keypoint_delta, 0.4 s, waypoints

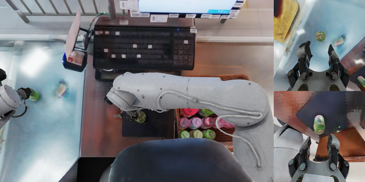R 10 838 141, 17 98 -12, 57 0 82, 55. L -479 839 218, -23 91 34, 82 0 57, 55. Camera 964, 0 96 27, 100 0 0

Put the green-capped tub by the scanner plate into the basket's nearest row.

R501541498497499497502499504 L500500500504500502496500498
